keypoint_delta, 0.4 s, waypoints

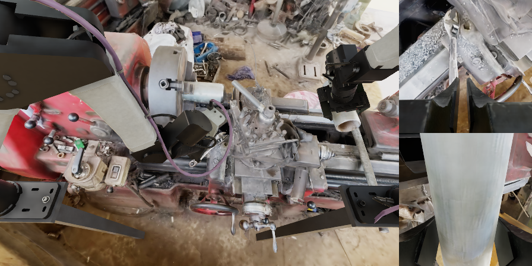R 489 532 401, 52 81 26, 85 -52 -8, 66. L 18 545 283, 55 67 51, 67 2 -74, 10. Camera 412, 0 85 52, 100 0 0

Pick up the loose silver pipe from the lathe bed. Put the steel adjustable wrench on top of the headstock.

R500495505536477503466520508 L523601559527499471471500530
